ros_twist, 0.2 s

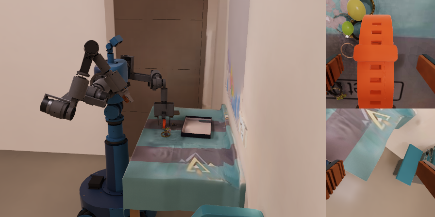R 217 -487 382, 57 0 -82, 48 -81 33, 68. L 334 54 36, 0 1 -100, -100 -4 0, 68. Camera 517 -1776 818, -10 93 -34, 99 10 0

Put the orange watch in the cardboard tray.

right_twist: {linear: {x: 0.000, y: 0.000, z: 0.000}, angular: {x: 0.00, y: 0.00, z: 0.00}}
right_gripper: {position: 0.068}
left_twist: {linear: {x: 0.000, y: -0.001, z: -0.009}, angular: {x: 0.00, y: -0.04, z: 0.04}}
left_gripper: {position: 0.037}
